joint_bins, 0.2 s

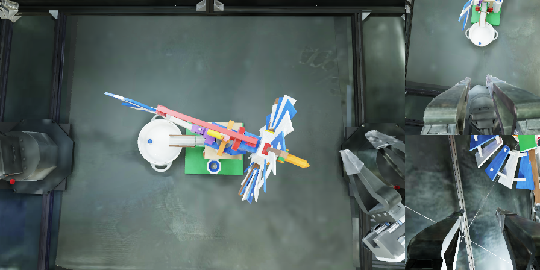R joints 45 -29 27 -71 99 -81, 18 -199 379, 76 56 -33, -56 82 11, 34. L joints 13 -32 -26 -1 115 4, 35 309 492, 12 -52 -85, -99 -14 -5, 18. Camera 2 -4 694, 9 2 -100, 1 -100 -2

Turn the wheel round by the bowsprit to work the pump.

118 133 106 139 134 168 148 128 128 128 128 128 128 78
